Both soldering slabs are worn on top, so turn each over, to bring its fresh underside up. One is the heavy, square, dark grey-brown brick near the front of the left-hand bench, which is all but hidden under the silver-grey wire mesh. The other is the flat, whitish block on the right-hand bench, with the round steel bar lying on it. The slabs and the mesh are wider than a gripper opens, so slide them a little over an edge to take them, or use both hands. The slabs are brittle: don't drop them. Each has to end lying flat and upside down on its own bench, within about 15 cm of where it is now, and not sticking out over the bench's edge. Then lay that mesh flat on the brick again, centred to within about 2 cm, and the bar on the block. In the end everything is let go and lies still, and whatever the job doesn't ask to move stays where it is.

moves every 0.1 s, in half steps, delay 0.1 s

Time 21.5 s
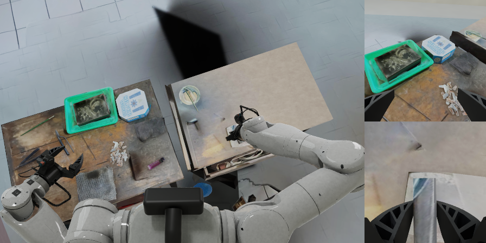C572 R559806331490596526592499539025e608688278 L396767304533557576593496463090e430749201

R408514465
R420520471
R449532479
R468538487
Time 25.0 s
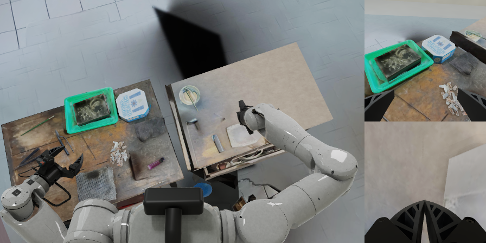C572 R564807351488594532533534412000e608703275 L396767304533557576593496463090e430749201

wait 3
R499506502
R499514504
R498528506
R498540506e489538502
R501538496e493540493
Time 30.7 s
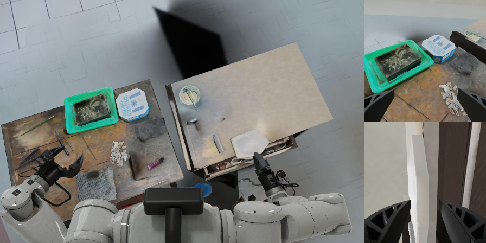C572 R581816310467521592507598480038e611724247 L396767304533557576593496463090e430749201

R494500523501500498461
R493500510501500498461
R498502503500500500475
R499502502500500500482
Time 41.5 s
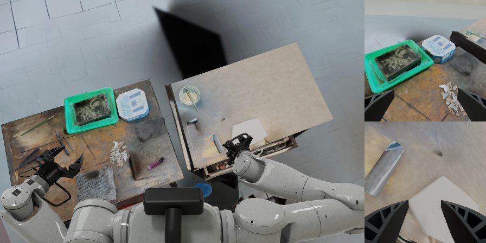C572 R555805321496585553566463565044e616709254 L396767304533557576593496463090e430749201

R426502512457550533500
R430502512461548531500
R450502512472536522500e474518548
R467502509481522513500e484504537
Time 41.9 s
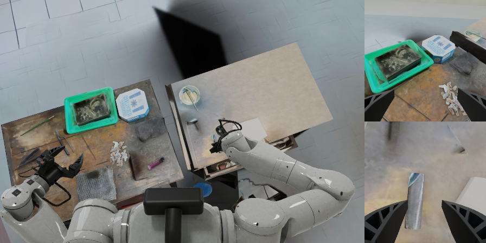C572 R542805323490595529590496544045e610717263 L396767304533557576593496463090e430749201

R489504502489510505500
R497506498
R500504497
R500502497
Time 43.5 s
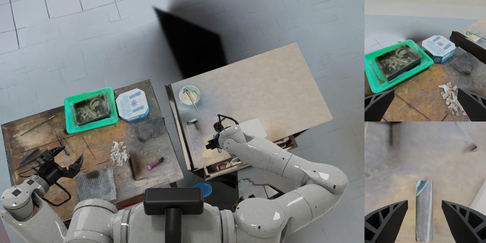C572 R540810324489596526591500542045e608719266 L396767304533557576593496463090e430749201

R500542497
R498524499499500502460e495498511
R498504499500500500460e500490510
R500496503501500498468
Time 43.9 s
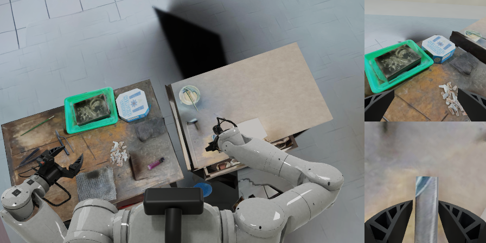C572 R540817323488596524590500543028e606721268 L396767304533557576593496463090e430749201

R500496503502500501475
R499496504502500501475
R499496504502500501475
R499496504
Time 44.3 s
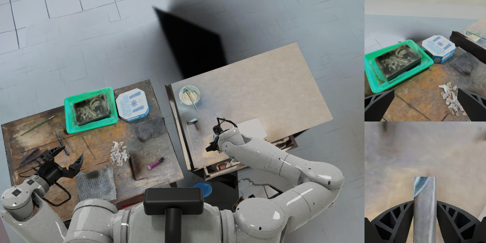C572 R541817322489596524590500543025e607720268 L396767304533557576593496463090e430749201

R499496504
R499498504
hold
hold
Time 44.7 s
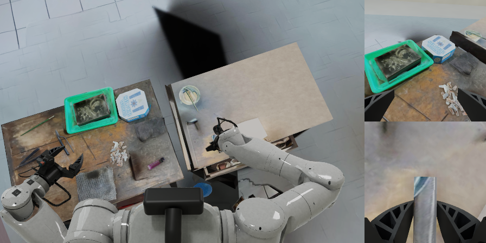C572 R541816323488596525590500543025e607720268 L396767304533557576593496463090e430749201

R499490502
R500484500
R502472501
R502464501
R500468503
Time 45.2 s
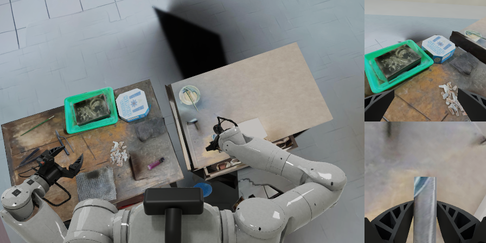C572 R540812323488596525590500543025e608718268 L396767304533557576593496463090e430749201

R500476503
R502488501
R502496501e500490507
Re500492507
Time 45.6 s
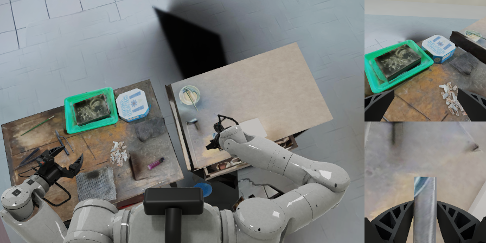C572 R540808323488596525590500543025e608717267 L396767304533557576593496463090e430749201

hold
hold
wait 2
R512500504
R526498508
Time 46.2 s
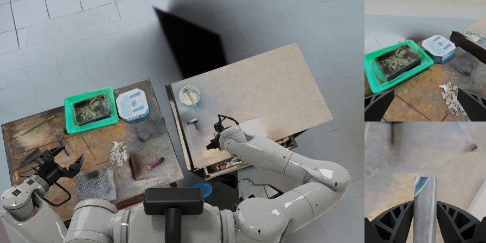C572 R541808323487596525590501543025e609715267 L396767304533557576593496463090e430749201

R557496523501504498490
R578494532501506498490
R596492540501508498490
R601492541501508498490
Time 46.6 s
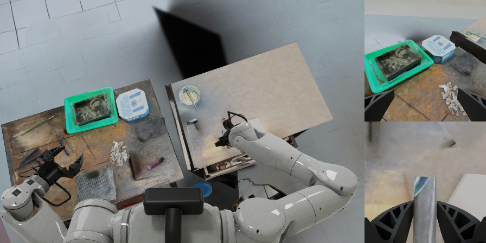C572 R554808327487596524591502541025e612711264 L396767304533557576593496463090e430749201

R602494539502508497490
R596498538501508498490
R573508529501506498490e504480501
R556518522e500488507
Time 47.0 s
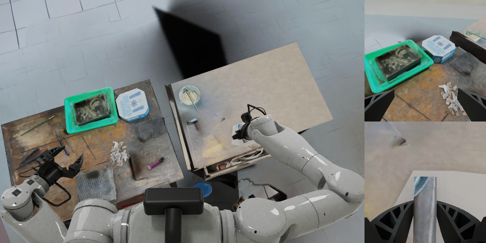C572 R572808335489596526593500537025e614707261 L396767304533557576593496463090e430749201

R529526508
R512528504
R499520502500500500519
R498514499498500499519
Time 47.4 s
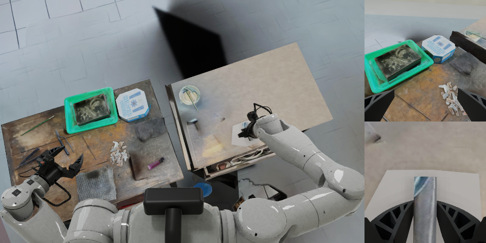C572 R575812336490596526593500537027e614706262 L396767304533557576593496463090e430749201

R502506501500500500516
hold
R502504497
R502504497
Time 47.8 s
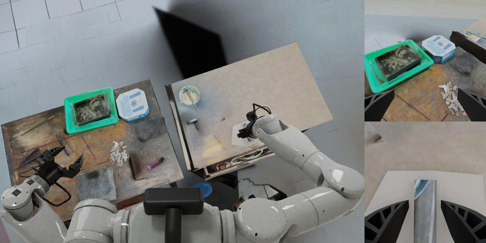C572 R575812336489596526593500537042e614707263 L396767304533557576593496463090e430749201

R502504497
R502502497
hold
R503492500
R500482500
R501462496502500501500
R503446492508500503500
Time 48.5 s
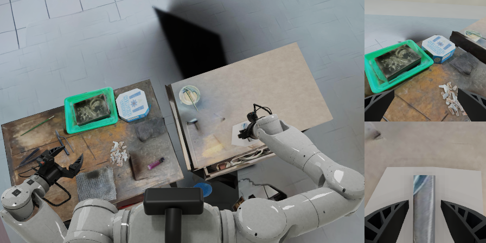C572 R575810335489596526593500537042e615704259 L396767304533557576593496463090e430749201

R513438475520502507521
R518434457529500511521
R525442437531500512534
R528450432532500513524
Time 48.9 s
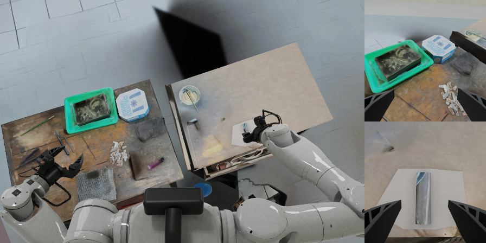C572 R577798330484589542593499536067e619696247 L396767304533557576593496463090e430749201

R523466443522500510516
R517480458511502505505
R505488482506500502500
R500498490
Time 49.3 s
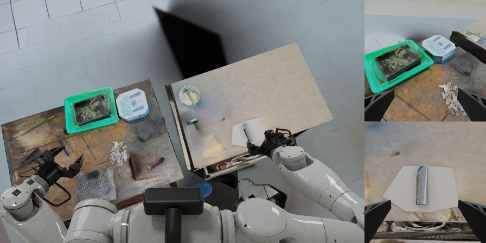C572 R582791320479581555593499536088e620686233 L396767304533557576593496463090e430749201

hold
hold
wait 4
L501510498497504508500
L502520494495510518500
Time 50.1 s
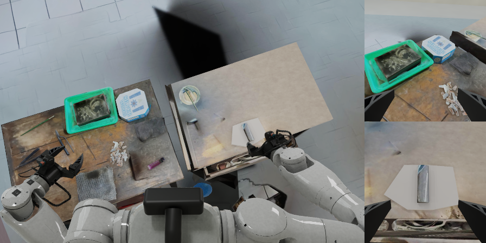C572 R581791320479581555593500536088e620685232 L396768303532558575592497462090e429748200

L504538488489520536475e467460457
L504554483483526549475e454444444
L510568475477534557466
L510572475477536562478
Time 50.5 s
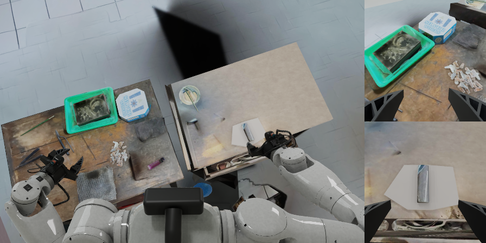C572 R581791320479581555593500536088e620685232 L396776302524571566584519449062e424742194

L513570478477536562468
L513570478477536562478e462452474
L514564480480534557470
L515562479481532552481
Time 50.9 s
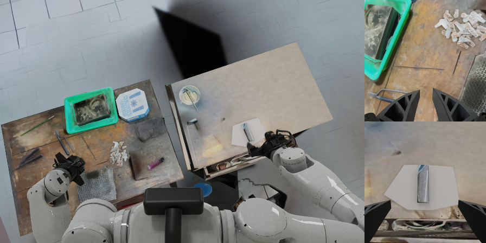C572 R581791320479581555593500536088e620685232 L396792297497587548550543425016e417733189

L511546484485524539484
L512530489490518525494
L506514495495508511500
L507506497
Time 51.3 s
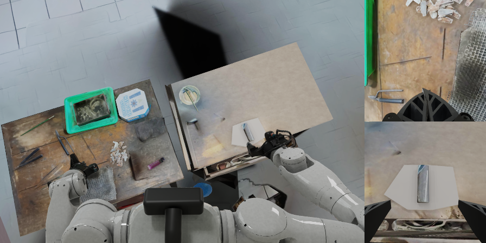C572 R581791320479581555593500536088e620685232 L397798295485589543531546417000e412729188

hold
hold
L500508503
L500516503
L500532507
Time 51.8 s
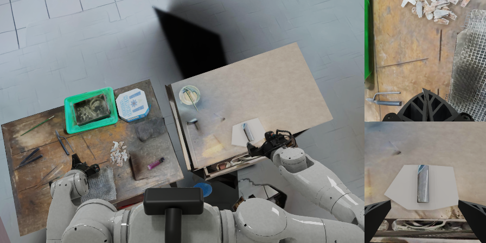C572 R581791320479581555593500536088e620685232 L398800295485589542531545416000e412730189

L500544510
L501544508
L502540504
L506528492
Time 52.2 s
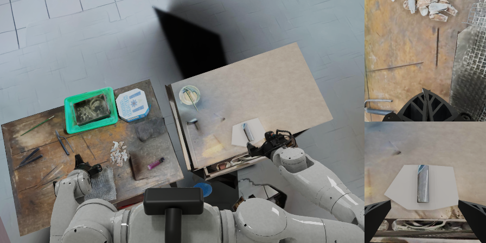C572 R581791320479581555593500536088e620685232 L398808296485589542530545416000e412732190

L509518480
L514508466
L518504457
L518502449
